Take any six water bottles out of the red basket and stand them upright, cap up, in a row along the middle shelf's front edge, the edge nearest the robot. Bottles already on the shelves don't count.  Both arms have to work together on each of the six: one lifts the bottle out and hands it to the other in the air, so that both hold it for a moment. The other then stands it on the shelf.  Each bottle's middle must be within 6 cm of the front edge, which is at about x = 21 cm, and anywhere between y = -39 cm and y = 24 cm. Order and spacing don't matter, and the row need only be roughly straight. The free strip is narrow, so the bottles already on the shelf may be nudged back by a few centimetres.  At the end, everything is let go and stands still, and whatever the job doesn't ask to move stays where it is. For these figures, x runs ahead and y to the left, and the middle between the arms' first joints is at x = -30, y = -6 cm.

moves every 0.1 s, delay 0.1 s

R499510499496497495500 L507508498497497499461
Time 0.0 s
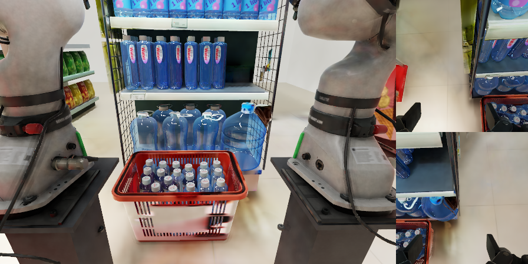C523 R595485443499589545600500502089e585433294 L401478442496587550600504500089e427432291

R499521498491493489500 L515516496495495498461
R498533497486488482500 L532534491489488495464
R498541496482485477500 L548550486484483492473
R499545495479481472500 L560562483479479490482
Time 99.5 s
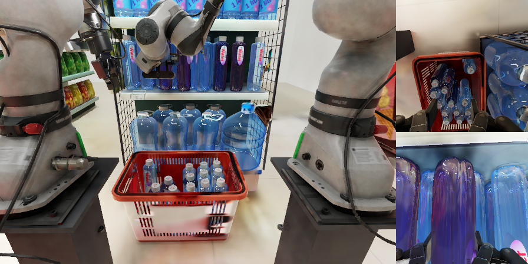C523 R466524492498534594400498498058e549423395 L428540433521598499505500600051e422406337

R492511509499499499522
R493510509499500499522
R495512508498500499514
R498517505497501498505
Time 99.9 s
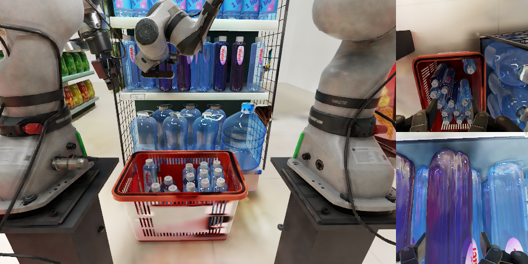C523 R464522493496532595400498497080e549423395 L428540433521598499505500600051e422406337

R499520504497500498500
R500520503497501498500
R499518503497501498500
R498512503
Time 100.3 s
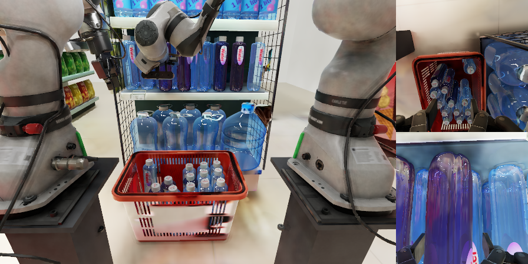C523 R464526493497534594400499497079e549424397 L428540433521598499505500600051e422406337

R498505502
hold
R499497499
R501496498
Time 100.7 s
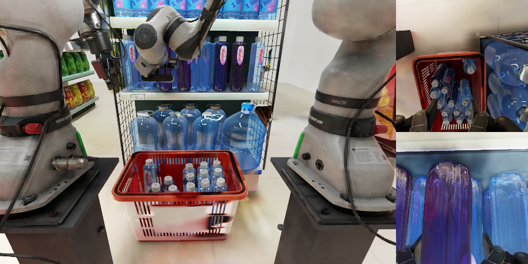C523 R463528495497535594400500497079e548426399 L428540433521598499505500600051e422406337

R502497498
R506498490 L500500500500500500539
R510498483 L500500500500500500539
R511497462 L500500500500500500536
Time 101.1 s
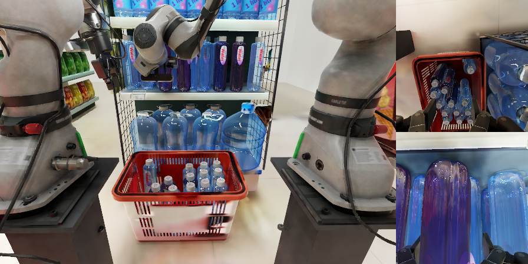C523 R463528494498535594400500498079e548425398 L428540433521598499505500600062e422406337

R512495443 L500500500500500500527
R512491425 L500500500500500500519
R513487416 L500500500500500500510
R514485427502500502510
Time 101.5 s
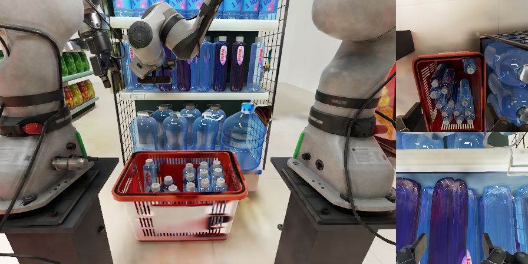C523 R463529477498537593400501497079e548422393 L428540433521598499505500600089e422406337

R516485442503500502510
R517487467503501502507
R517491485502501502500
R514494495502502503500
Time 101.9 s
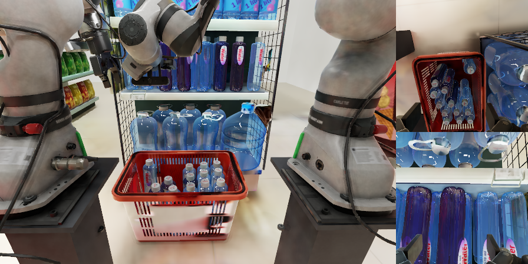C523 R464526463497536593400502496090e549418386 L428540433521598499505500600089e422406337

R512495498501502503500
R511496498501502503500
R510496498501501503500
R509496498
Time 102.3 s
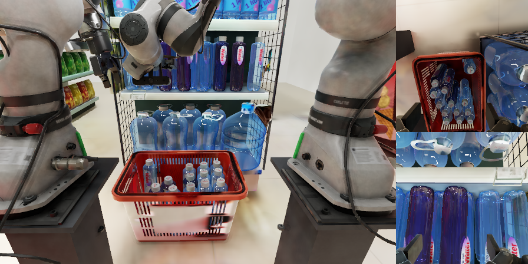C523 R465526463497535594400501497090e550417385 L428540433521598499505500600089e422406337

R507496498
R503497498
R499499498
R497501499
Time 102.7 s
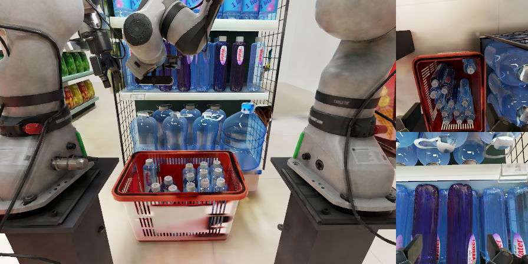C523 R468524463498534594400499498090e551416383 L428540433521598499505500600089e422406337

R496502499
R497503500
R497502501
R498502501
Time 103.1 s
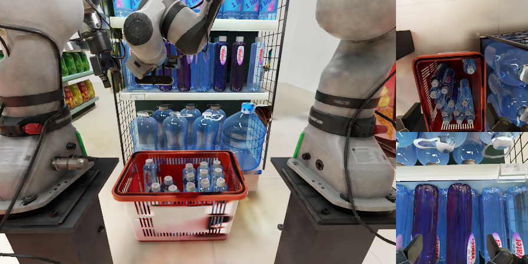C523 R467525463497534594400499497090e551416383 L428540433521598499505500600089e422406337

R498501501
R498501501
R498501501
R498500501
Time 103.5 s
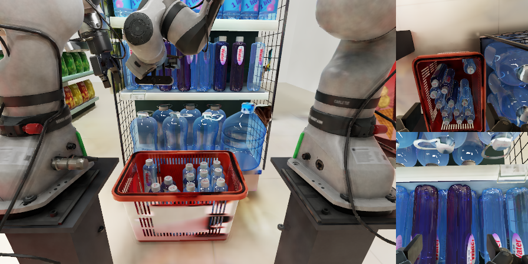C523 R467525463497534594400499497090e551416383 L428540433521598499505500600089e422406337

R498500501
R498500501
R498500501
R498500501
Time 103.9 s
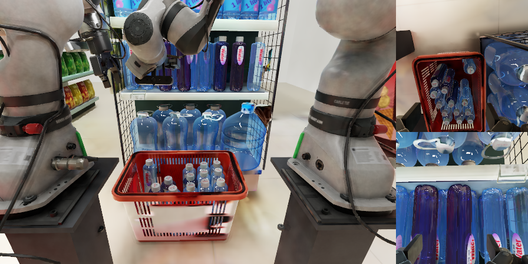C523 R467525463497534594400499497090e551416383 L428540433521598499505500600089e422406337

R498501501
hold
hold
R499502501
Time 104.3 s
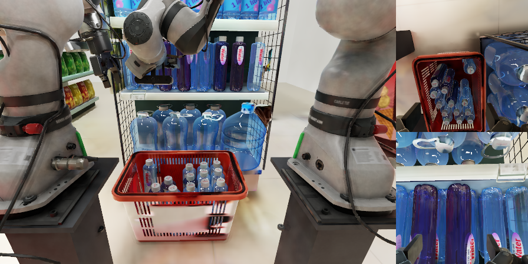C523 R467525463497534594400499497090e551416383 L428540433521598499505500600089e422406337

R499502501
R499502501
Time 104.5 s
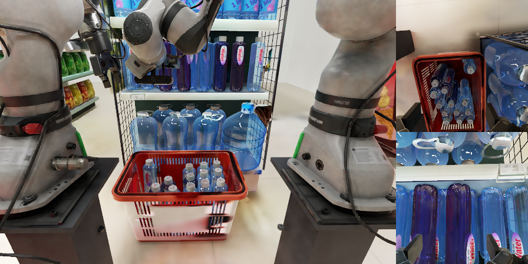C523 R467525463497534594400499497090e551416383 L428540433521598499505500600089e422406337

done
